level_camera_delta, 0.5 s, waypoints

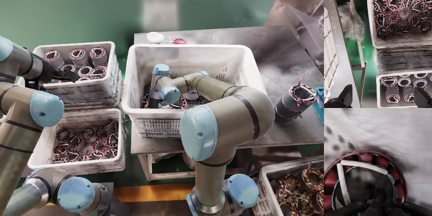R -72 908 504, -20 92 -33, -80 -35 -49, 0. L -394 551 490, 1 88 47, -100 0 1, 88. Camera 982, -2 84 54, 100 2 0

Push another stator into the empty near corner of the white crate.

R476501497500500500500
